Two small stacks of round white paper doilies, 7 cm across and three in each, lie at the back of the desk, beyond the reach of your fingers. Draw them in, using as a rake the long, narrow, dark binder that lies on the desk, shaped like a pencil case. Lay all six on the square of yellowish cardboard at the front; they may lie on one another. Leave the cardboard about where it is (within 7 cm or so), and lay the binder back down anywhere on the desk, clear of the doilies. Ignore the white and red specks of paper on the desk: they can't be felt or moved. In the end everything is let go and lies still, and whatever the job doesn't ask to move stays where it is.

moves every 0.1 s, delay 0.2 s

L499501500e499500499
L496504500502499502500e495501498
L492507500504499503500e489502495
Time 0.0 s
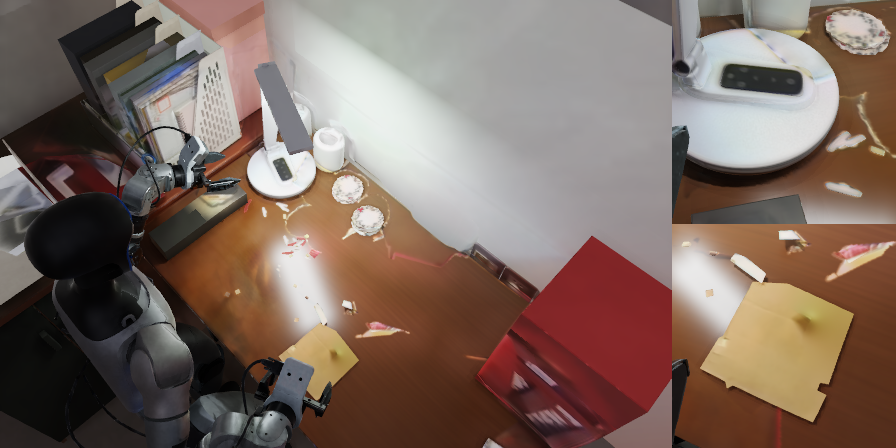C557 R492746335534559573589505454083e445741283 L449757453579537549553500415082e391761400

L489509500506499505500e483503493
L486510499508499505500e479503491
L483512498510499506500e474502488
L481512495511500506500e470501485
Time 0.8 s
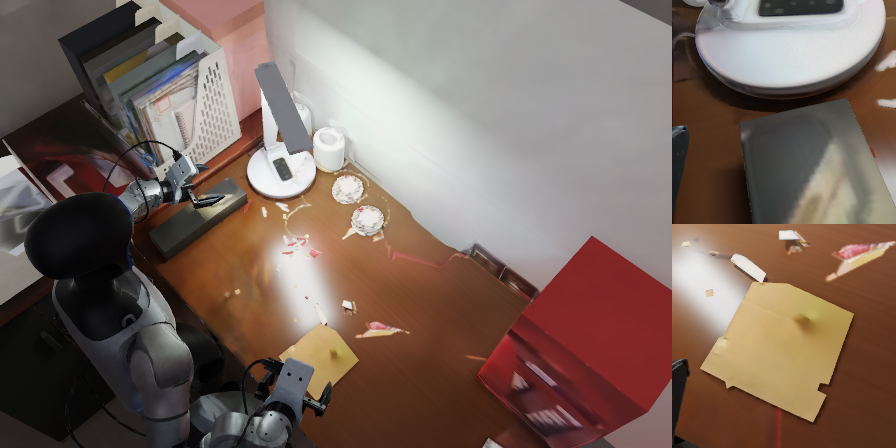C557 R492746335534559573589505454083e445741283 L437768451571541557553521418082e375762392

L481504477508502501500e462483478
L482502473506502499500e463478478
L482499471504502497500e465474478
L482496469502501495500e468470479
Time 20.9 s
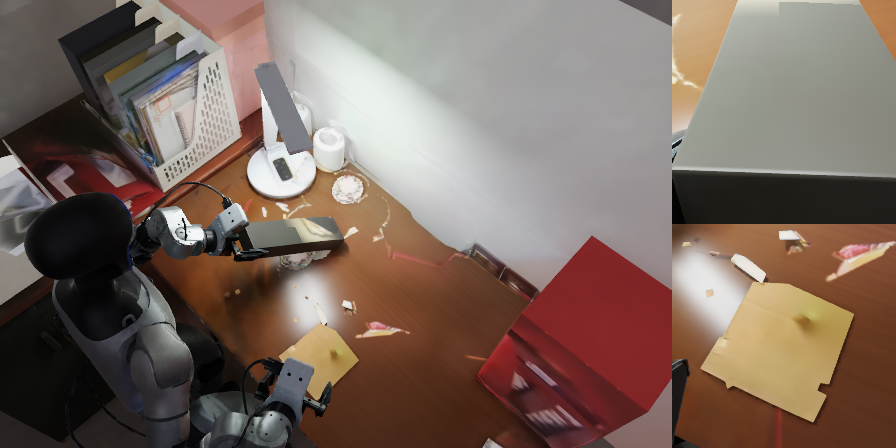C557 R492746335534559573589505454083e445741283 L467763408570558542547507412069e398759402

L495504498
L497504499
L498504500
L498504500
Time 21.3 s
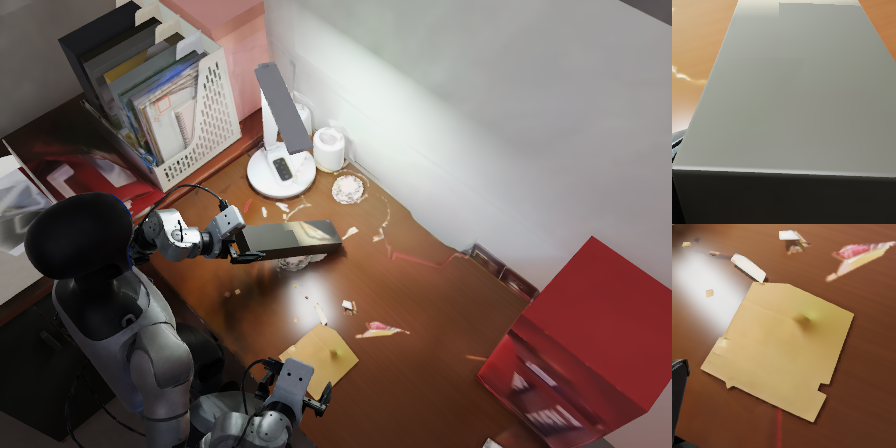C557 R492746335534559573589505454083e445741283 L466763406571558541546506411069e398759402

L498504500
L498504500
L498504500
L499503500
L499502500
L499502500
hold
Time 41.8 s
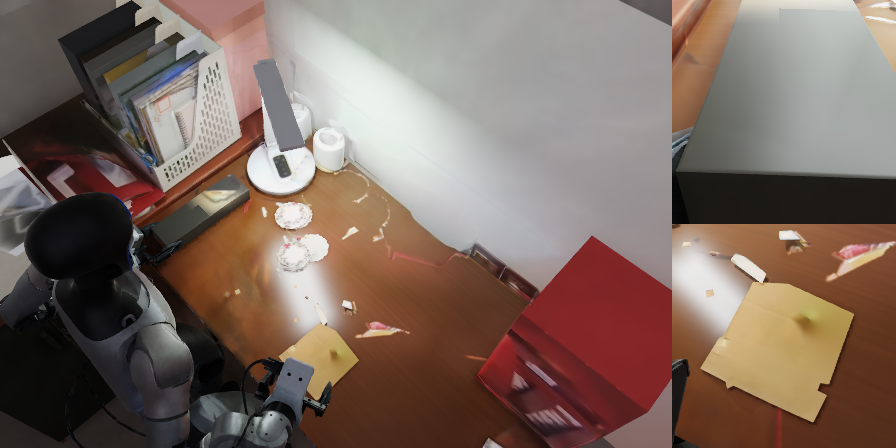C557 R492746335534559573589505454083e445741283 L412783427566514574574504433069e355752364

L500506492497502502513
L501503493498501500509
L502501495
L501500497
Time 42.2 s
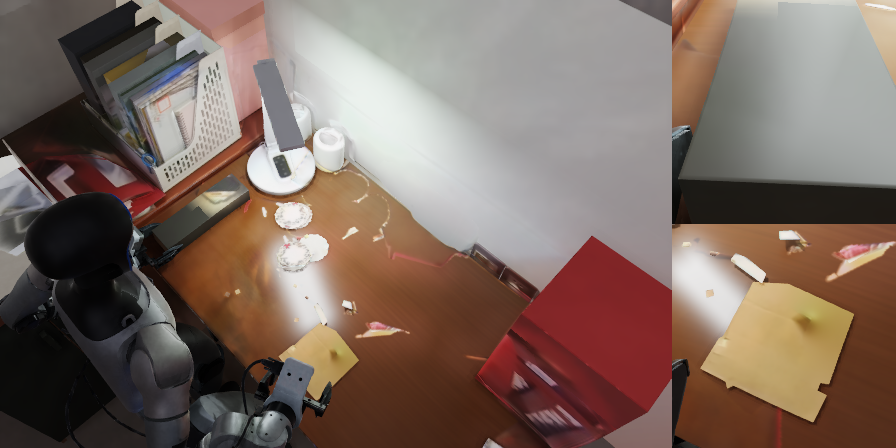C557 R492746335534559573589505454083e445741283 L412784426566517573573504432081e355752364

hold
hold
L500487500
L500474500
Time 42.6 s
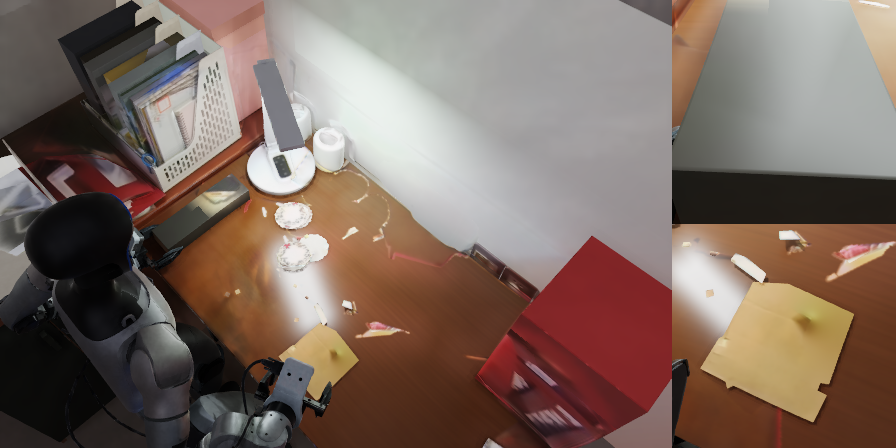C557 R492746335534559573589505454083e445741283 L412784426567517573573503432081e355751363

L501465501
L501462503
L500475504
L500488504
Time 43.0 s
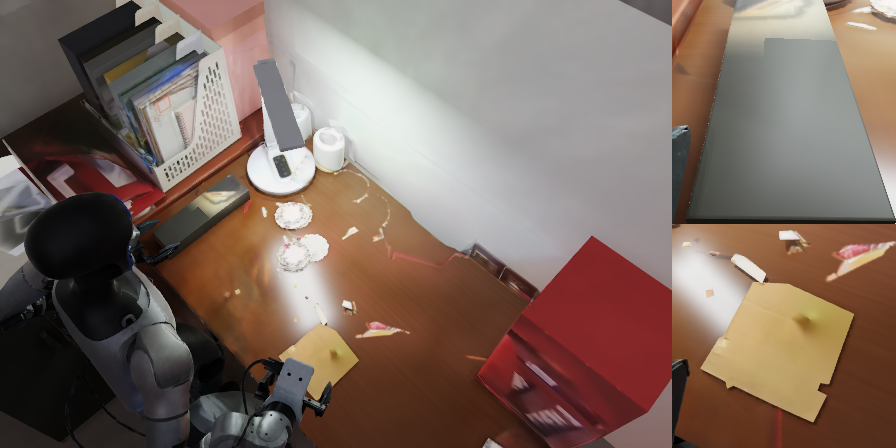C557 R492746335534559573589505454083e445741283 L412776424568517571572504431081e351747363

L499497504
L499499503
L499499503
L498499503
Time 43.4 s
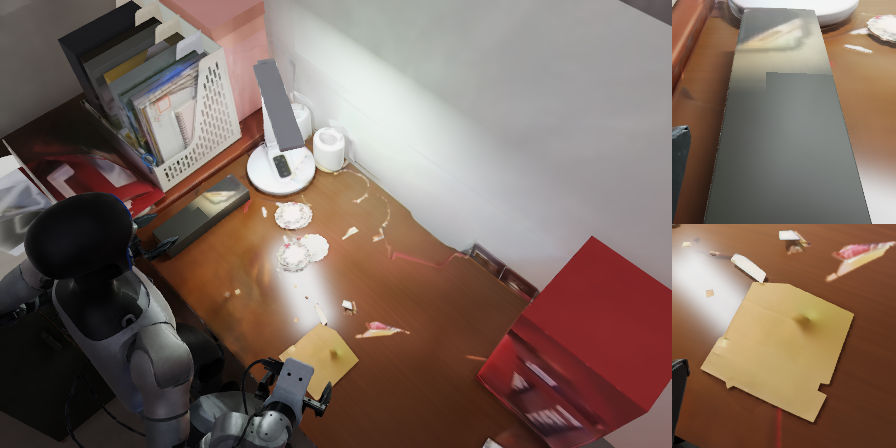C557 R492746335534559573589505454083e445741283 L412772425568517572572503431081e349744362

L498499502
hold
hold
hold
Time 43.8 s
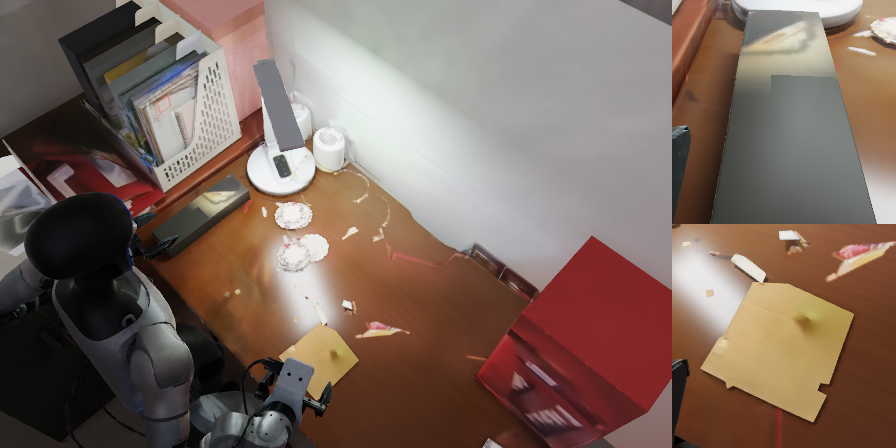C557 R492746335534559573589505454083e445741284 L412772425567517572573504431081e349744363

hold
R501500501e500500500
R502501503501500500500e501502501
R504503506503501500500e502504503
R507505510505501501500e503506505
R509506514507501501500e505508506
R510507518508502502500e507509508
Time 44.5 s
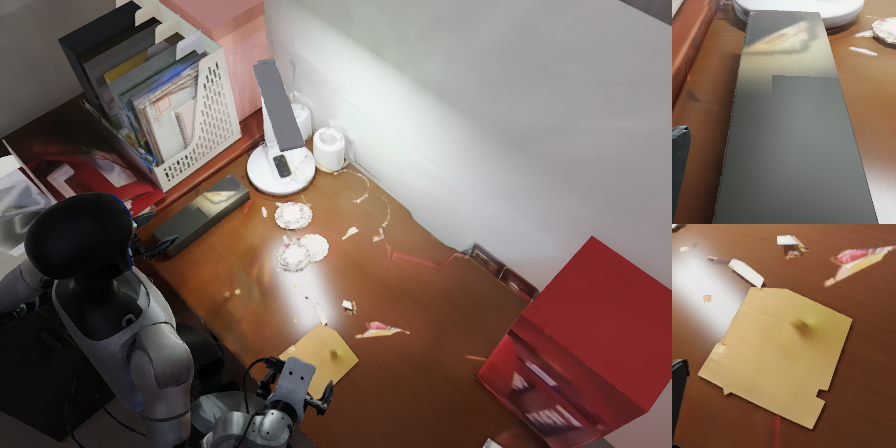C557 R494747336535557574588506454082e446742285 L412772425567517572573504432081e349744363

R511508522509502502500e508511510
R512510526509502503500e510512512
R513511530510502504500e511512514
R512512535510502504500e511513515
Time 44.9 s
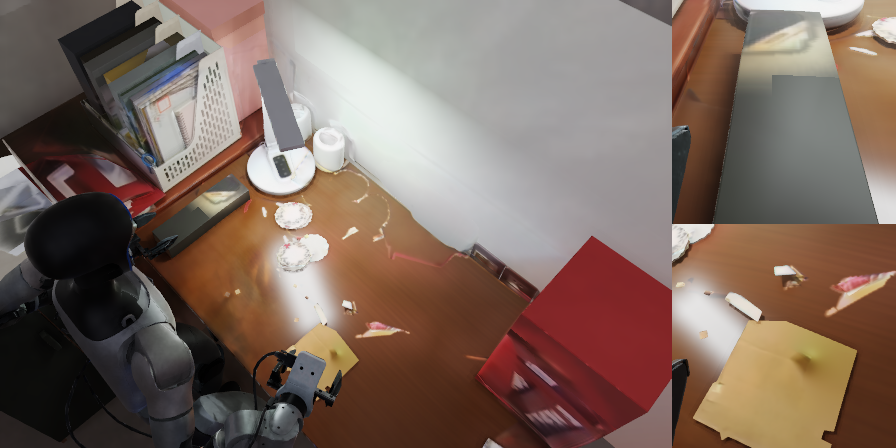C557 R498749343537550579587512452082e448745288 L412772425567517572573504432081e349744363

R510513539510503505500e511513517
R508513543510502506500e512513519
R506513546510502507500e513512521
R504513549509502508500e514512523
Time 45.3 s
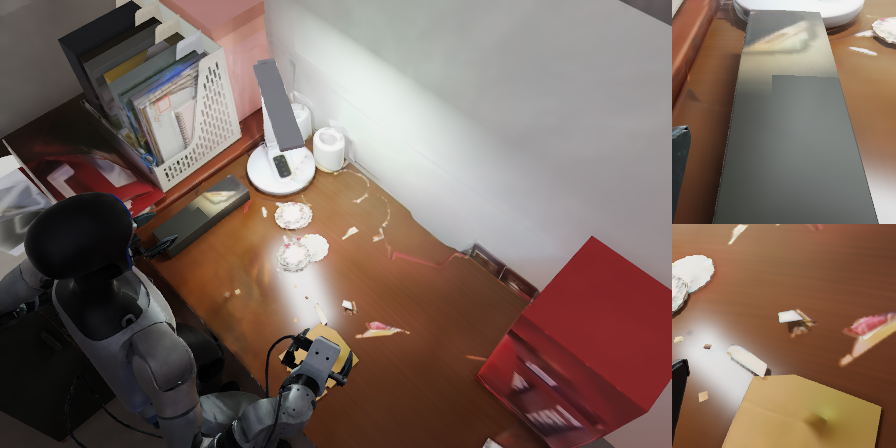C557 R504752356538542582584522450082e453750294 L412772425567517572573504432081e349744363

R500513552507502508500e514511525
R496513555505501509500e515509527
R491513556504500509500e515508528
R486514556502500509500e514506529
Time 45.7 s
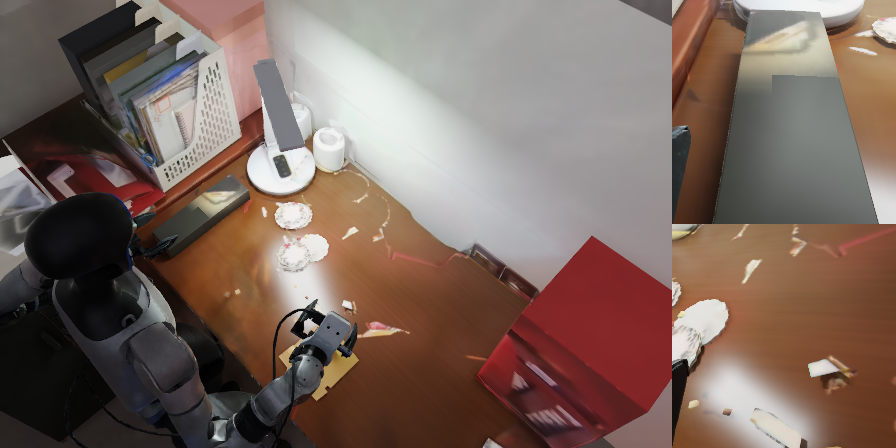C557 R506757373538538584579534449082e458754303 L412772425567517572573504432081e349744363

R481514555499499509500e513504529
R477514554497499508500e514502531
R473514551495498507500e513501531
R471514547493498505500e511499531
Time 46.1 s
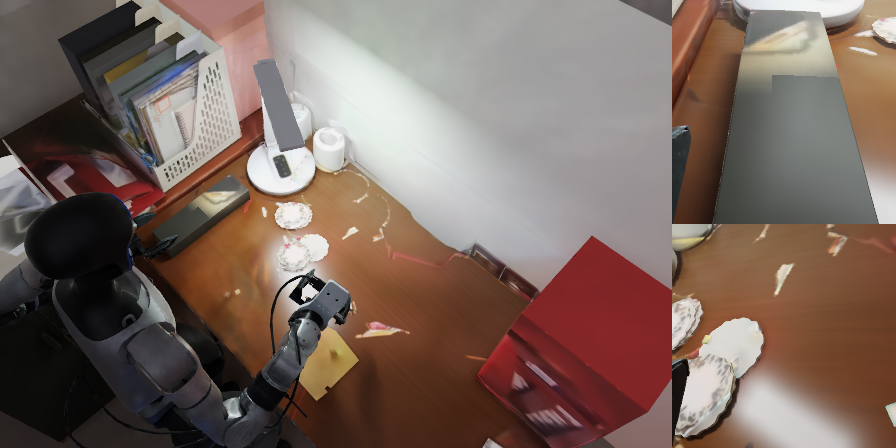C557 R503762391535543583574542447082e463756313 L412772425567517572573504432081e349744363

R469514543490498504500e511497531
R468514537489498502500e510496530
R468514531488498500500e509494529
R470513526487498498500e507494527
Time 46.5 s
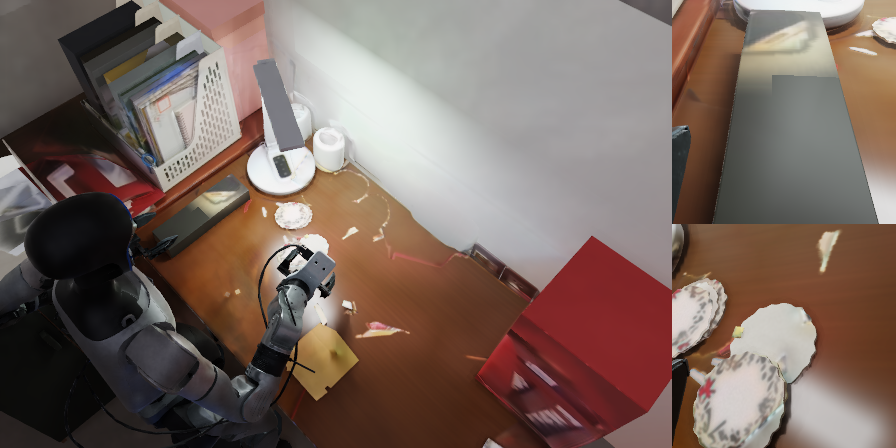C557 R494769406533554577572538442082e467755323 L412772425567517572573504432081e349744363

R473511522487498496500e507492527
R476509517487498495500e505492525
R479508512487499493500e504492523
R482506509488499492500e503492521
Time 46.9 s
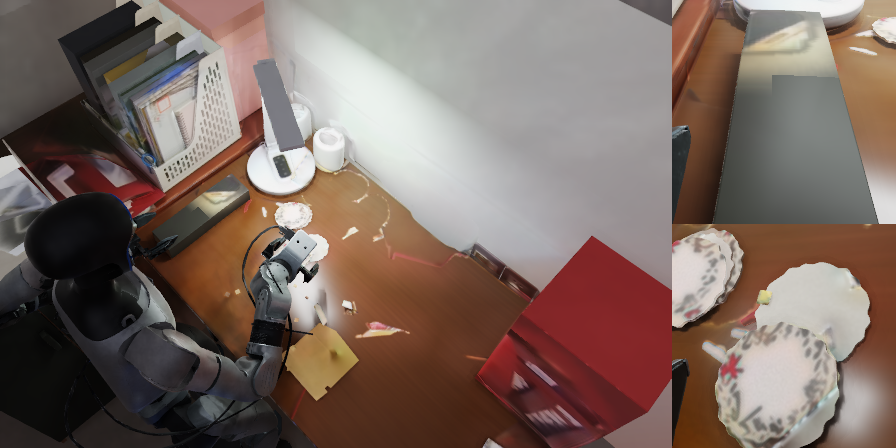C557 R486775413535566567574525437082e469753332 L412772425567517572573504432081e349744363

R485504507489499492500e503492519
R488502505491499492500e503492517
R491500504493500493500e502493514
R493498504495500494500e501494512
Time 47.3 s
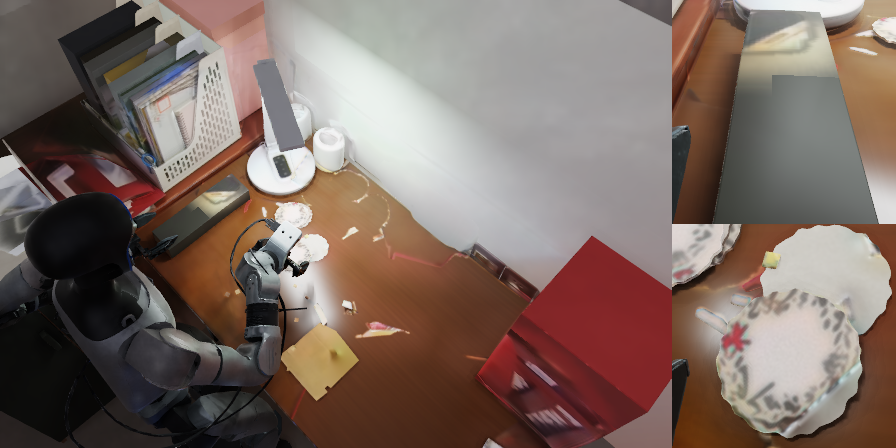C557 R482779415541571557575510434082e470751338 L412772425567517572573504432081e349744363

R495496505497499495500e501495510
R496494505499499496500e501496508
R496493505e501497505
R496492506
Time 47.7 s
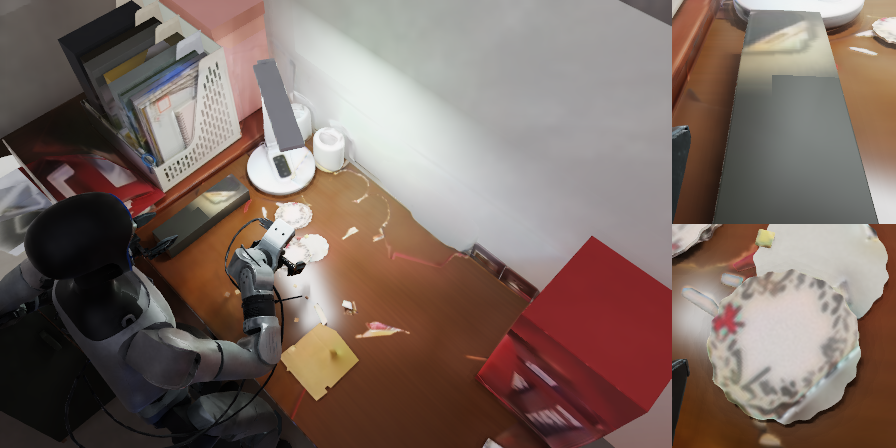C557 R480781414547573550574498433082e471749341 L412772425567517572573504432081e349744363

R497492507
R497491507502498499500
R497494505
R498497503
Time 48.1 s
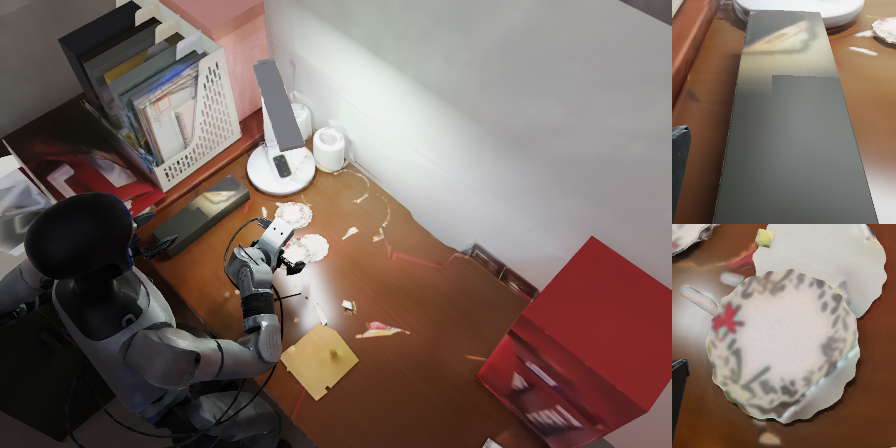C557 R480780415547572550574498433082e471749341 L412772425567517572573504432081e349744363

R499498502
R499498501
hold
hold
